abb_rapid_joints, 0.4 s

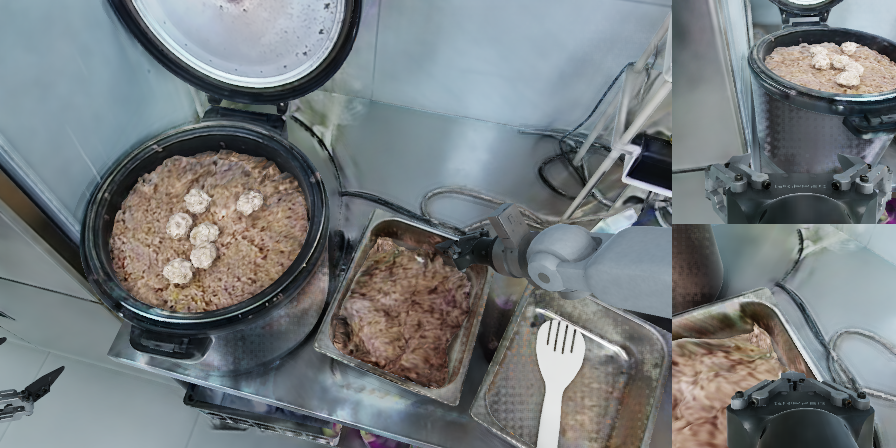R joints -134 -47 57 100 103 -3 1, 556 -180 89, 50 41 -76, 64 -77 0, 0. L joints 142 -52 -112 -121 -52 34 53, 302 448 276, 73 -35 -58, -41 -91 2, 102. Camera 95 34 951, 51 -1 -86, -2 -100 0
T_ROB_R: MoveAbsJ [-133.5,-47.1,57.1,100.3,103.2,-3.0,0.8], vmax, fine, tool0;
T_ROB_R: g_MoveTo 0.0;
T_ROB_L: MoveAbsJ [142.3,-51.6,-112.4,-121.5,-52.3,34.4,53.1], vmax, fine, tool0;
T_ROB_L: g_MoveTo 101.8;

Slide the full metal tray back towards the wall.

T_ROB_R: MoveAbsJ [-137.7,-49.5,59.8,91.8,106.5,-2.3,-1.3], vmax, fine, tool0;
